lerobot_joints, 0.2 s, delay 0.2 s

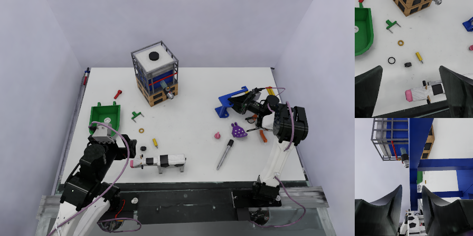R joints -13 127 55 62 -64 82, 454 -244 109, 63 77 -6, -3 -6 -100, 30. L joints -25 18 37 -39 -9 -20, 187 243 227, 92 -23 -33, -14 -95 27, 93. Camera -169 60 981, 52 -3 -86, -3 -100 2
{"right_j1.pos": -13.4, "right_j2.pos": 126.9, "right_j3.pos": 55.2, "right_j4.pos": 62.1, "right_j5.pos": -64.1, "right_j6.pos": 81.9, "right_grip.pos": 32, "left_j1.pos": -25.0, "left_j2.pos": 17.5, "left_j3.pos": 36.7, "left_j4.pos": -39.0, "left_j5.pos": -9.3, "left_j6.pos": -19.9, "left_grip.pos": 100}

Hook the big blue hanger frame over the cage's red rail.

{"right_j1.pos": -13.4, "right_j2.pos": 126.9, "right_j3.pos": 55.2, "right_j4.pos": 62.1, "right_j5.pos": -63.9, "right_j6.pos": 81.9, "right_grip.pos": 0, "left_j1.pos": -25.0, "left_j2.pos": 17.5, "left_j3.pos": 36.7, "left_j4.pos": -39.0, "left_j5.pos": -9.3, "left_j6.pos": -19.9, "left_grip.pos": 100}
